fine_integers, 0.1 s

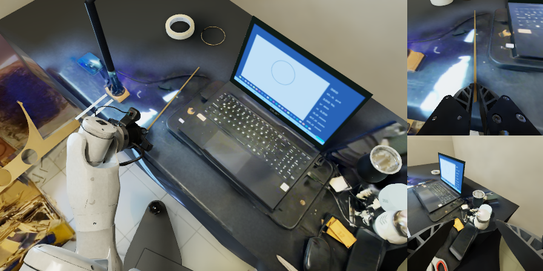R 253 -412 244, 76 28 -58, 36 -93 3, 82. L 414 327 11, 57 -13 -81, -25 -97 -1, 4. Camera 94 32 861, 40 13 -91, 34 -94 1
25259,-41205,24419,-26246,-5129,-13558,8240,41443,32704,1134,29069,-3703,9382,421

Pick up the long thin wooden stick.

25259,-41205,24419,-26246,-5129,-13558,8240,40231,33007,1124,29075,-3692,9381,0
